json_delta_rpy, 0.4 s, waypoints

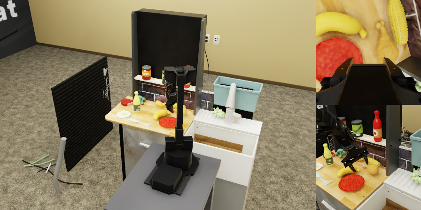R 298 135 67, 31 -2 -95, 87 -39 29, 47. Camera -847 -311 776, 79 37 -49, 42 -91 0

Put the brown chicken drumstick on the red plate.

{"arm": {"position": {"x": 27.0, "y": -21.4, "z": 7.3}, "rotation": {"roll": -2.7, "pitch": -10.7, "yaw": 9.7}, "grip": 1.00}}
